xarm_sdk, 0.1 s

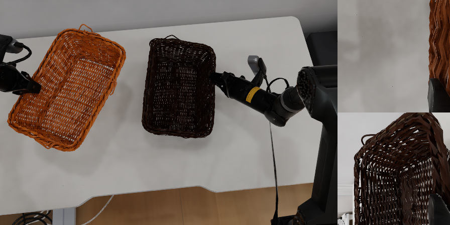R 437 -189 124, 70 59 -40, -10 -48 -87, 13. L 400 289 239, 13 -41 -90, -47 -83 31, 13. Camera 10 -6 949, 37 -4 -93, -11 -99 0
right.set_servo_cartesian([436.7, -189.5, 124.3, -114.7, -15.9, -42.9])
right.set_gripper_position(107)
left.set_servo_cartesian([400.4, 288.6, 239.4, 161.2, -17.3, -23.8])
left.set_gripper_position(114)

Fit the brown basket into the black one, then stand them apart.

right.set_servo_cartesian([440.7, -231.6, 115.3, -116.6, -14.6, -39.5])
right.set_gripper_position(0)
left.set_servo_cartesian([404.0, 292.3, 205.8, 161.3, -17.4, -15.9])
left.set_gripper_position(0)
